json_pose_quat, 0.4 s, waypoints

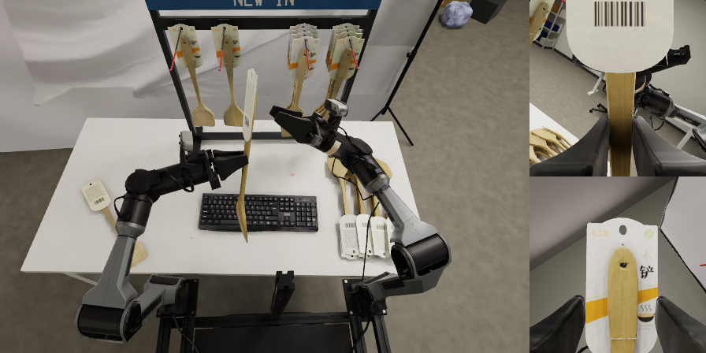R 285 -8 551, 14 87 48, 83 16 -53, 49. L 223 76 477, 32 -95 4, -83 -26 50, 17. Camera -146 24 1016, 51 0 -86, 0 -100 0
{"right": {"position": [0.285, -0.008, 0.551], "rotation": [0.738, -0.472, -0.190, -0.443], "gripper": 0.049}, "left": {"position": [0.223, 0.076, 0.477], "rotation": [0.558, 0.649, -0.246, 0.455], "gripper": 0.017}}

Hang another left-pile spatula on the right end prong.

{"right": {"position": [0.282, -0.008, 0.553], "rotation": [0.742, -0.467, -0.192, -0.440], "gripper": 0.050}, "left": {"position": [0.220, 0.075, 0.484], "rotation": [0.567, 0.639, -0.249, 0.456], "gripper": 0.000}}
